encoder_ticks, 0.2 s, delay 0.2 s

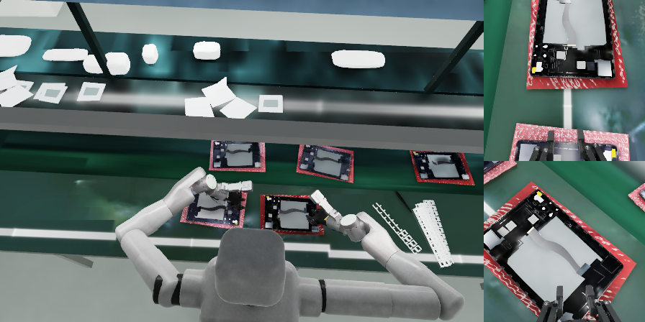R joints 29 91 -58 -123 64 27 7, 359 -272 91, 47 38 -80, 69 -72 6, 30. L joints -54 44 68 -96 -26 38 -52, 405 37 67, 4 -60 -80, -100 -6 0, 30. Camera -88 35 1317, 50 1 -87, 5 -100 2
2374,3080,1390,651,2776,2356,2128,30,1428,2546,2824,957,1750,2476,1460,30

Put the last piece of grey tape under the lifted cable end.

2352,3137,1357,628,2836,2288,2053,31,1417,2558,2835,956,1764,2470,1442,31
